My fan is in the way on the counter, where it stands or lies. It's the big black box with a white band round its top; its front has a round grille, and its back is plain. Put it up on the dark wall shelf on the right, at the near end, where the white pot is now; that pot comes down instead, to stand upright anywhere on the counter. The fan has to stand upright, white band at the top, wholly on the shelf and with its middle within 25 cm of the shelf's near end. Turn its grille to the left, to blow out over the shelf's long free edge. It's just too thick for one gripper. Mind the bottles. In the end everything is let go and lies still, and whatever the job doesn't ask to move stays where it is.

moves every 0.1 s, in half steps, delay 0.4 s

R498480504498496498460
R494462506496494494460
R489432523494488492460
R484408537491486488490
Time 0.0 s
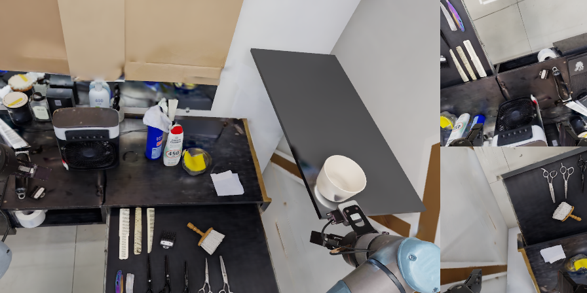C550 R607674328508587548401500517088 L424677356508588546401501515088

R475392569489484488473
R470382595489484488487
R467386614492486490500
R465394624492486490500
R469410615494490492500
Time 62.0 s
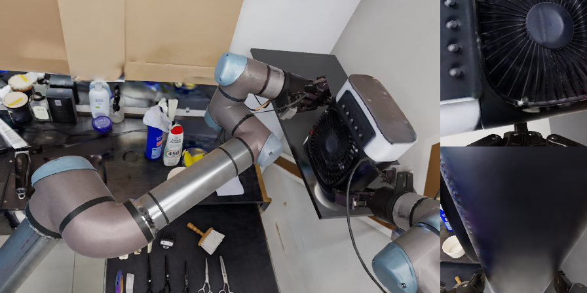C550 R616658356486574566598501520081 L607630405598520508479597510001

R514514505 L514520503
R512514505 L514520501
R512514505 L512518501
R510512506 L512516501
R508512506 L510516500
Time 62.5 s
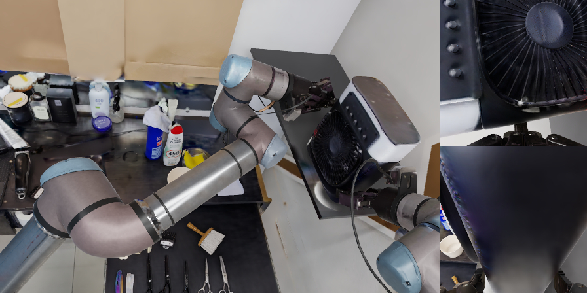C550 R619659357486574566598500520081 L609631405598521508479597510001

R506512504 L508516500
R504510504 L506514500
R504510504 L506516500
R504508504 L504514500
R502508504 L504514500
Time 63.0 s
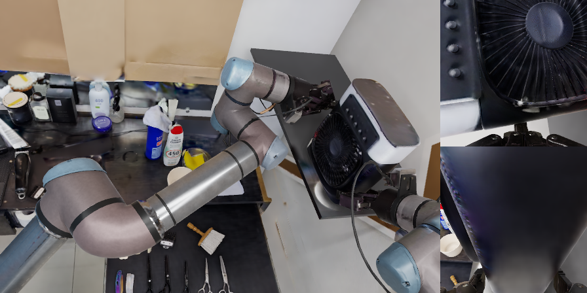C550 R620661357486574566598500520081 L611633406598520508479597510001

R502508504 L504514500
R502508504 L502514502
R502508504 L502512502
R502506502 L502510502
R502506502 L502510502
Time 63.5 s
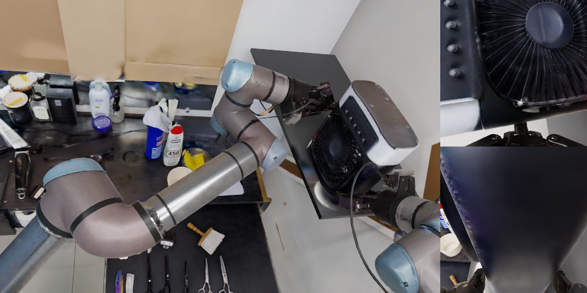C550 R621662357486574566598500520081 L611634406598521508479597510001

R502506502 L502510504
R502506502 L500510504
R502506502 L500512506
R502504502 L500512506
R502504502 L500510506
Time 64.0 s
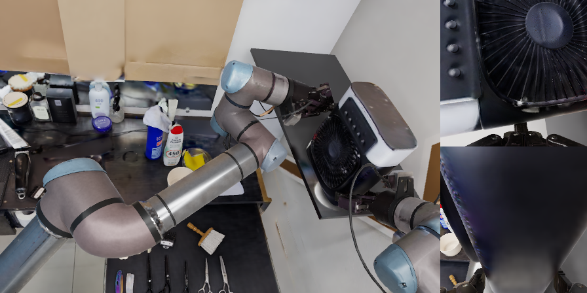C550 R621663357486574566598501520081 L611635406598521508479597510001

R502504502 L500510506
R502504502 L500510506
R502504502 L500508504
R502504502 L500506504
R502504502 L500502502
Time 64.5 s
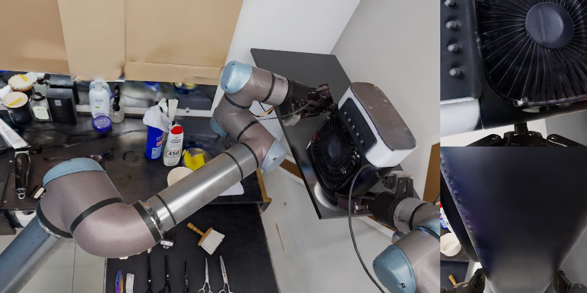C550 R621663357486573566598500520081 L611636406598520508479597510001

hold
hold
hold
hold
hold
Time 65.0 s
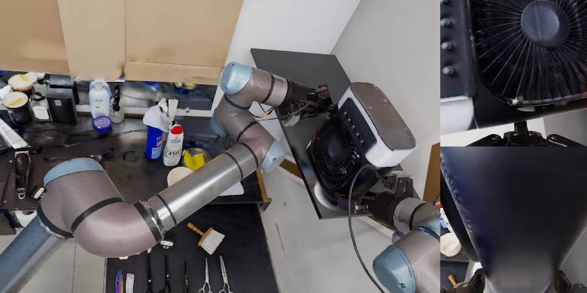C550 R621663357486573567598500520081 L611637406598521508479597510001

hold
R500502498500500500514
R500502498500500500507
R500502498500500500507
R500502498500500500507
R500502498500500500505
R500500500
hold
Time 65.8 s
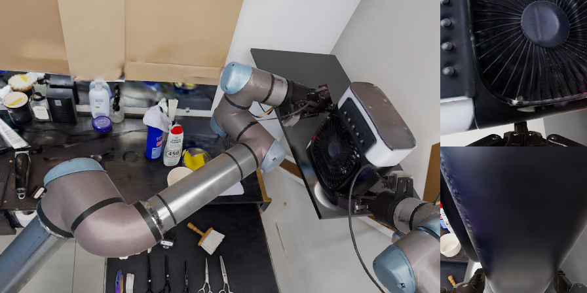C550 R621664358486573567598500520083 L611637406598521508479597510001

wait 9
R502494492 L492494504
R503488484 L482488509
R505482476 L475480513
R505482474 L473478515
R510466458 L448462508
R513452439 L424446499
R517436425 L400432492500500500540
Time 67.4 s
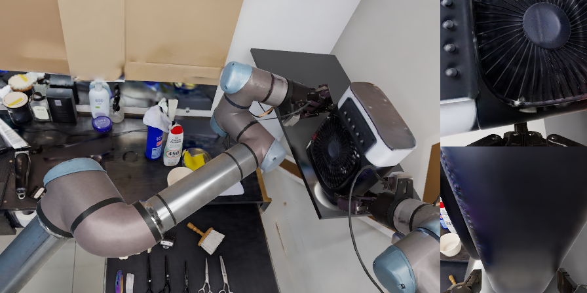C550 R621663357486573567598500520087 L610636407598521508479597510001

R518422415 L383424485498500502540
R516422419 L387426485498500500540
R515428425 L397434485500500500540
R510448448 L425454489500500500540
R506466466 L452472494500500500540
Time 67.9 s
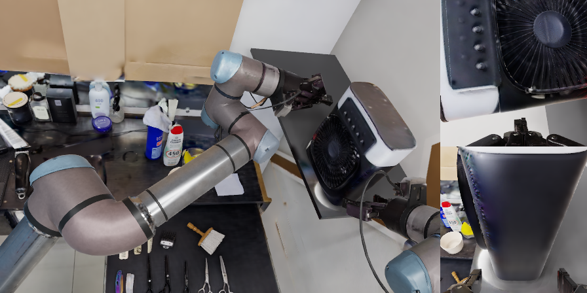C550 R623657349486573567598500520087 L600628407598520508479597510001

R503480480 L472486497500500502540
R502490490 L486494501500500502540
R500494494 L492498502500500502539
L496500502500500500525
L496500502500500500512
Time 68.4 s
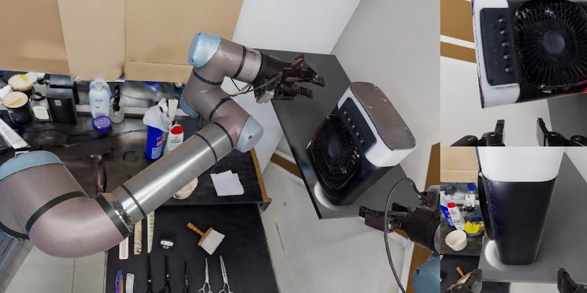C550 R625648340486573567598500520087 L588620404598520507479597510049

L498500502500500500508
hold
hold
hold
hold
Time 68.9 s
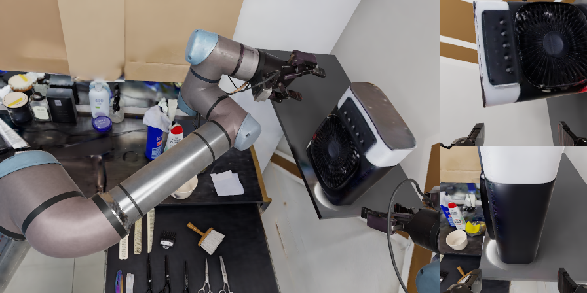C550 R625648339486573567598500520087 L587620404598521507478597510088

hold
hold
hold
hold
hold
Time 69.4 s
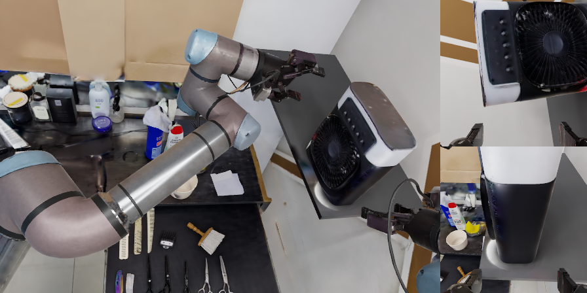C550 R625647339486573567598500520087 L587620405598521507478597510088

hold
hold
hold
hold
hold
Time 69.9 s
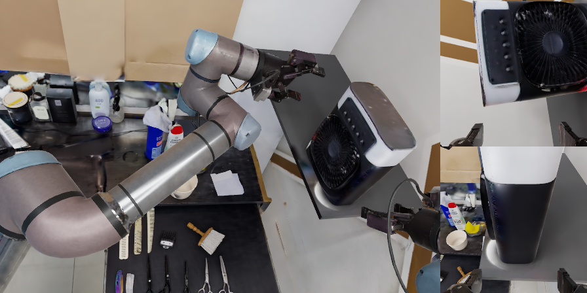C550 R625648339486573567598500520087 L587620405598521507478597510088

done
